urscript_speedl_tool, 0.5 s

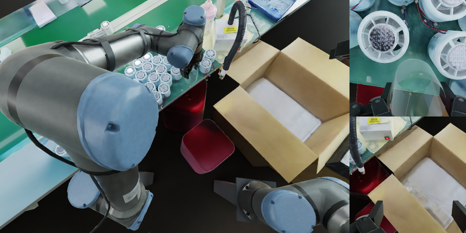R 393 325 255, 5 87 49, 100 -2 -8, 87. L 46 690 471, 0 100 0, 66 0 75, 63. Camera 743, -5 94 33, 100 5 0

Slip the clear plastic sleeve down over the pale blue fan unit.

speedl(in_tool([0.000, 0.000, 0.000, 0.00, 0.00, 0.00]), a=5) # right
rq_move(1) # right
speedl(in_tool([0.080, 0.003, -0.183, 0.00, 0.00, 0.00]), a=5) # left
rq_move(186) # left
